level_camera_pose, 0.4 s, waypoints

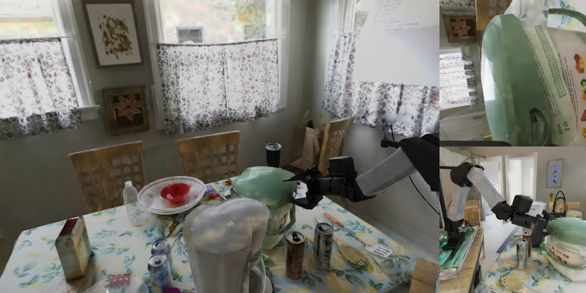R 213 473 790, -66 33 68, 20 94 -26, 74. Camera 705, -2 35 94, 100 6 0
R553618448434533568520594474074

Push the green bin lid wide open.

R553612447434528570518596479074
